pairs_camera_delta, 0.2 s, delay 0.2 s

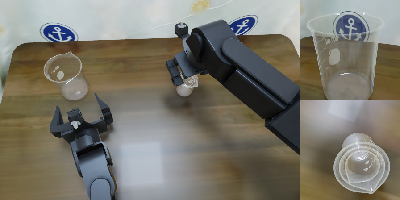R 109 -67 587, -8 34 94, 91 -36 21, 91. L -193 11 566, -39 -80 46, 92 -33 20, 99. Camera 610, 4 -42 -91

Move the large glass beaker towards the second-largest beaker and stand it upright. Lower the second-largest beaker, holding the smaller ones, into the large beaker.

R: position x=+6 y=-4 z=+17 rotation rx=-0.2 ry=-0.3 rz=+0.8 grip=+1 | L: position x=-20 y=-31 z=+32 rotation rx=+0.1 ry=+0.3 rz=+0.6 grip=-1
